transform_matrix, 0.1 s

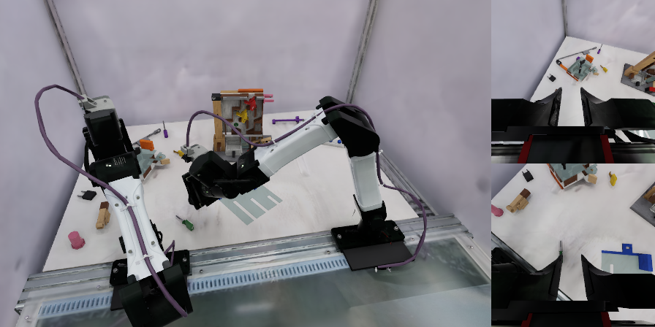R 157 171 104, 68 52 -52, 59 -81 -4, 38. L 204 369 265, 92 30 -25, 31 -95 2, 39. Camera -472 137 727, 76 -14 -63, -17 -98 0
right matrix: 0.436 0.590 0.679 0.157 0.279 -0.806 0.521 0.171 0.856 -0.038 -0.516 0.104; gripper: 0.038
left matrix: 0.233 0.312 0.921 0.204 0.098 -0.950 0.297 0.369 0.968 0.021 -0.251 0.265; gripper: 0.039

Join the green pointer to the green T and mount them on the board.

right matrix: 0.421 0.575 0.701 0.142 0.260 -0.818 0.514 0.182 0.869 -0.034 -0.494 0.092; gripper: 0.039
left matrix: 0.238 0.301 0.923 0.204 0.078 -0.954 0.291 0.368 0.968 0.003 -0.251 0.272
